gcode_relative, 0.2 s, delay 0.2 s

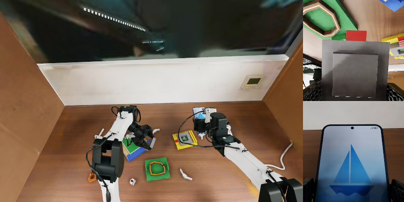R 439 -192 210, 86 8 -50, 6 -100 -6, 76. L 336 97 153, -21 -61 -77, 94 -35 1, 60. Camera -49 68 882, 69 2 -72, 0 -100 -3

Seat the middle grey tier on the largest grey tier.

T1 G91 G1 X4.5 Y-28.6 Z-9.1 A-1.7 B-0.1 C-0.2 S63.2
T2 G91 G1 X1.1 Y-25.7 Z-1.4 A-3.8 B0.3 C-1.0 S48.1
